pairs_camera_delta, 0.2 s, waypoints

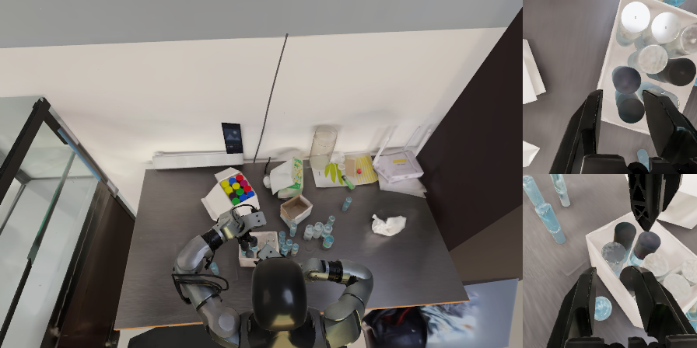R -7 288 980, -67 -7 74, 57 -68 45, 29. L -42 220 1026, 34 46 82, 28 78 -55, 34. Camera 1092, 0 -57 -82

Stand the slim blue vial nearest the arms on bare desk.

R: position x=+5 y=+8 z=-9 rotation rx=-1.3 ry=-2.8 rz=-7.6 grip=+1 | L: position x=-6 y=+0 z=-11 rotation rx=-0.8 ry=+0.3 rz=+0.4 grip=+1
